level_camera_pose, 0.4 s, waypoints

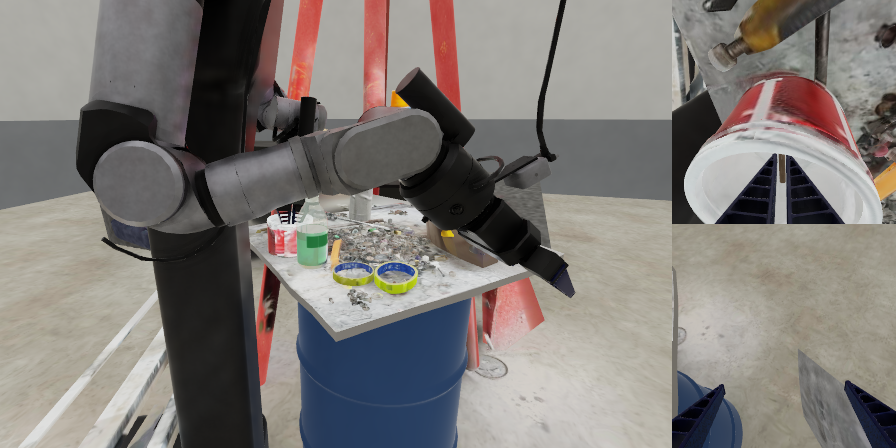R 276 209 453, 78 60 16, 22 -2 -98, 103. L -110 276 807, -11 99 -12, 93 14 33, 10. Camera 314, 0 29 96, 100 0 0
R569552363578560516522498402103 L472569452489599488593514533010

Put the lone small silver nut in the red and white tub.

L472569452488599488593515533023
